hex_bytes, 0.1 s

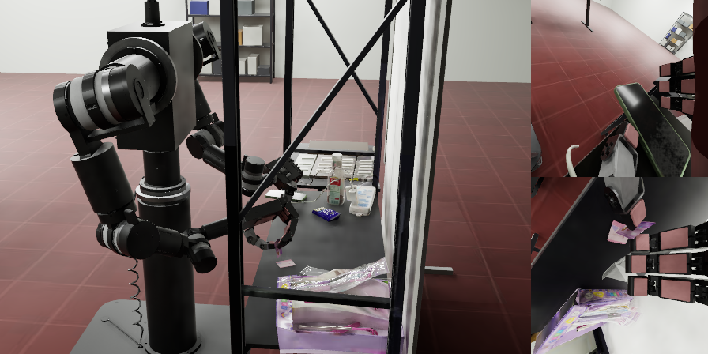R 59 867 1735, 46 67 59, 89 -28 -37, 12, tips -20 94 157, -34 106 136, -40 121 109, -37 141 85. L 65 905 2277, 61 77 21, 20 12 -97, 86, tips -28 -96 159, 1 -186 192, -6 -209 166, -6 -227 136. Camera 925, 0 34 94, 100 0 0

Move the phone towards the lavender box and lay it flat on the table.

800800800800800800E868008008008008008008008008008008008008027F38047F67F97F85CD8008008008117FB8028127EA80F8187E2813
